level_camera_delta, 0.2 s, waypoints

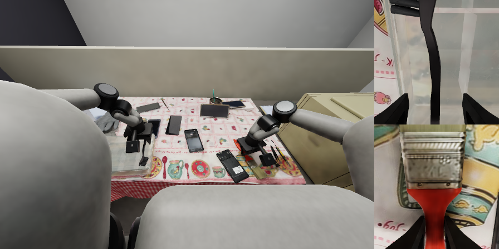R 275 495 309, 1 100 0, -96 1 -29, 18. L -195 439 329, 1 100 0, -100 1 -9, 48. Base. Camera 508, 0 70 71, 100 0 0

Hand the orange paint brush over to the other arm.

R496495498500499500482 L503499498500501500507 B500500500
